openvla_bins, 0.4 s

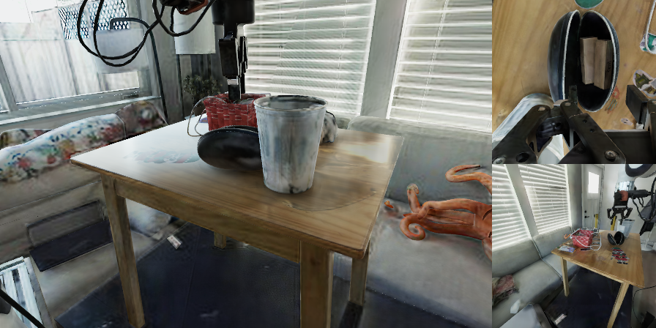R -17 -137 556, 4 91 40, 15 -40 90, 53. Camera 231, -1 -92 -39

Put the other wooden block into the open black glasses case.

128 129 128 129 128 128 255
